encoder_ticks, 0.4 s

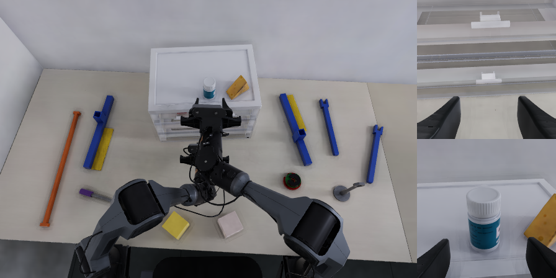R joints 48 108 -78 -94 49 114, 424 9 276, 97 5 -24, 5 -100 -1, 66. L joints -60 125 -59 -77 -49 33, 377 24 59, 87 3 -50, 4 -100 1, 49. Camera 10 -6 937, 41 2 -91, 5 -100 0
2591,3272,1158,975,2610,3345,66,1368,3465,1377,1167,1492,2423,49

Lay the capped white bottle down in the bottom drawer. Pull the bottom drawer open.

2560,3324,1097,969,2583,3328,65,1405,3516,1322,1199,1503,2419,48
